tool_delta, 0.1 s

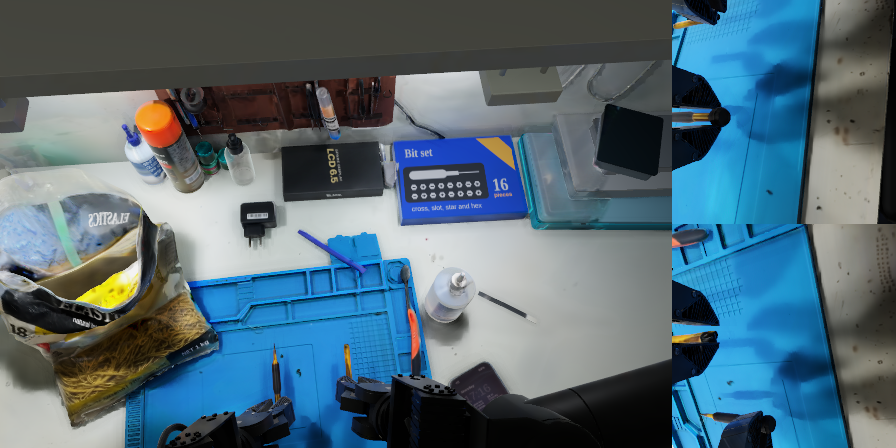R 20 775 104, -27 91 32, -96 -28 0, 17. L -82 792 77, 20 90 38, -96 26 -13, 16. Camera 833, 0 91 41, 100 0 0

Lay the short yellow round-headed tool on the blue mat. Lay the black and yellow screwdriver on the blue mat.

R513495517501502497483 L507504514500501500484
